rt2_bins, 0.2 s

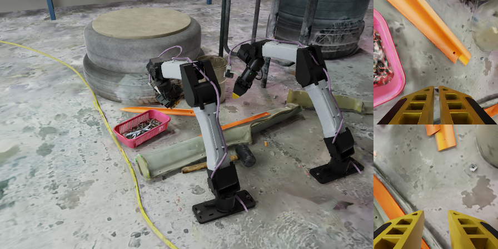R 467 -59 111, 8 49 -87, 78 -58 -26, 28. L 492 218 113, 38 -39 -84, 19 -86 48, 5. Camera -586 593 788, 77 -31 -56, -37 -93 0

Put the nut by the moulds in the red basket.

0 136 102 126 112 139 83 178 139 157 120 148 145 128 255
